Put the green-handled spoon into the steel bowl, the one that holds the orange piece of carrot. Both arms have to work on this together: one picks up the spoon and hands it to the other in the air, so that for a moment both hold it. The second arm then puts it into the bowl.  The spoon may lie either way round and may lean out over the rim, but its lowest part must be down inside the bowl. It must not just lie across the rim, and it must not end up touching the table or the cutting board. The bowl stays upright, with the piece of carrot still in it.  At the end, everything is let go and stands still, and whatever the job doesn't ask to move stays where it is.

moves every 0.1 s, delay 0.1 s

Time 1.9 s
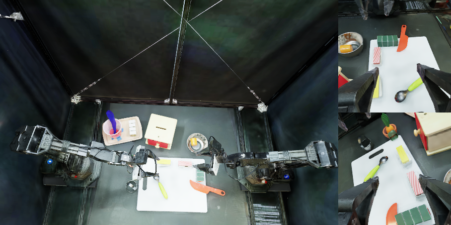C564 R547762316416553511533534588062 L505758303588546491490500401059

L518517459520523523500
L516519465519522524500
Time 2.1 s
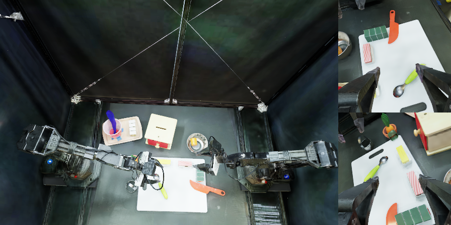C564 R547762316416553511533534588062 L508762295579560486474511404055

L514519468519522524500
L512521473518522524500
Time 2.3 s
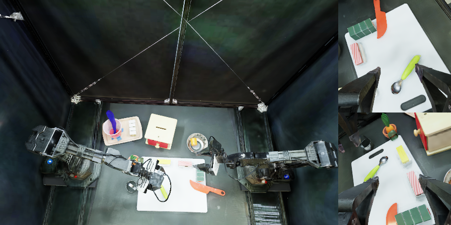C564 R547762316416553511533534588062 L510767289566574484459517410055

L511521476518523524500
L509523481516522525494
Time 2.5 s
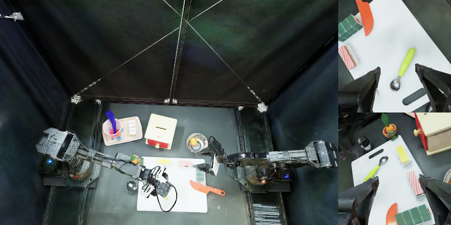C564 R547762316416553511533534588062 L512772285551585485444520420055

L508524484515522525494
L505525489514520525494
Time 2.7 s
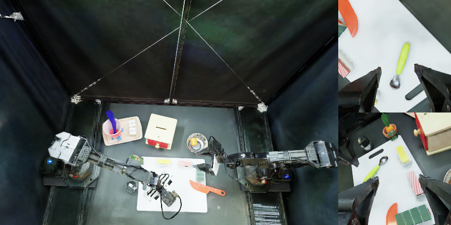C564 R547762316416553511533534588062 L513778282534594489430517431051

L504523492512519524500
L503516495509515519500
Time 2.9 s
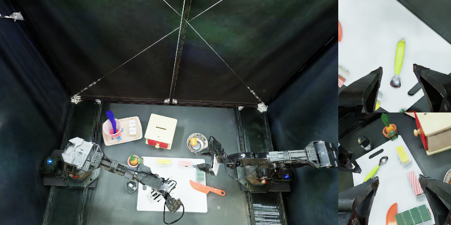C564 R547762316416553511533534588062 L513784280516599495419510442047

L503509497505511514500
L504499498502506506500
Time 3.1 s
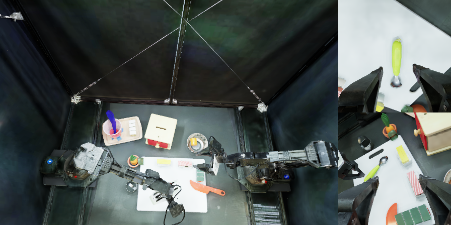C564 R547762316416553511533534588062 L513789280503600500414503450046

L503494498
L504489498
